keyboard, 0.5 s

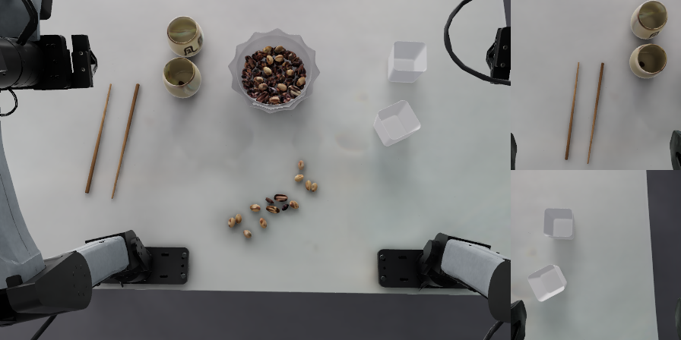R 345 559 287, 3 87 48, 100 -2 -4, 98. L -312 572 296, -1 90 45, 100 0 1, 98. Camera 872, -4 97 23, 100 4 0

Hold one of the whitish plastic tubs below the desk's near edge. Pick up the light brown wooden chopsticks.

R> a27 f41 s7 k3 q5 x15 L> a13 f41 s26 k1 e2 x12
